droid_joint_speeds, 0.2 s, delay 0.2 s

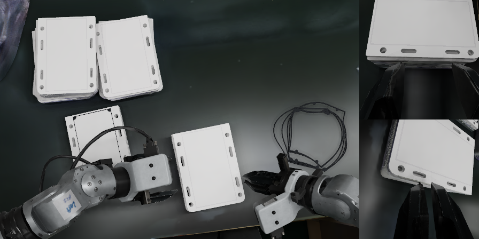R joints -22 -90 59 -25 -2 -20 12, 170 -119 77, 22 68 -70, 80 29 53, 7. L joints -34 64 -43 -39 -42 44 -25, 186 22 78, 8 -73 -68, -99 -15 5, 50. Camera 159 5 869, 16 -1 -99, -6 -100 0

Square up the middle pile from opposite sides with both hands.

[-0.40, 0.37, -0.20, 0.26, 0.94, 1.03, 0.87, 1.00, 0.05, 0.01, 0.03, -0.02, 0.01, -0.02, 0.00, 0.37]
